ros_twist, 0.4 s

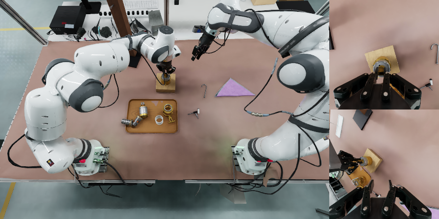R 585 -190 222, -25 32 -91, 54 -74 -41, 50. L 518 15 141, -1 0 -100, -33 -94 0, 19. Camera -53 17 935, 35 1 -94, -1 -100 -1

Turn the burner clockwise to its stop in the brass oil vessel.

right_twist: {linear: {x: 0.000, y: 0.000, z: 0.000}, angular: {x: 0.00, y: 0.00, z: 0.00}}
right_gripper: {position: 0.050}
left_twist: {linear: {x: 0.000, y: 0.000, z: 0.005}, angular: {x: 0.00, y: -0.01, z: -0.51}}
left_gripper: {position: 0.000}
